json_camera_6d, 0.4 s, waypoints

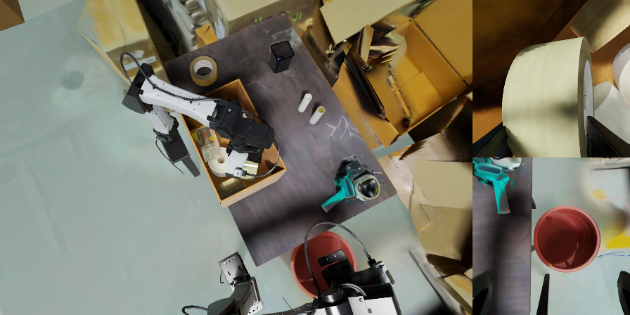R 282 296 694, 42 2 91, 45 87 -23, 98. L 48 4 886, 28 45 85, -89 -21 40, 57. Camera 1047, 0 -24 -97
{"right": {"position": [0.282, 0.296, 0.694], "rotation": [0.788, -0.501, -0.358, 0.447, 0.865, -0.228], "gripper": 0.098}, "left": {"position": [0.048, 0.004, 0.886], "rotation": [-0.354, 0.871, -0.341, -0.892, -0.206, 0.402], "gripper": 0.057}}

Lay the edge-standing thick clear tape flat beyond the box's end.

{"right": {"position": [0.282, 0.296, 0.694], "rotation": [0.788, -0.501, -0.358, 0.447, 0.865, -0.228], "gripper": 0.098}, "left": {"position": [0.031, -0.047, 0.806], "rotation": [-0.100, 0.743, -0.661, -0.927, 0.173, 0.334], "gripper": 0.016}}
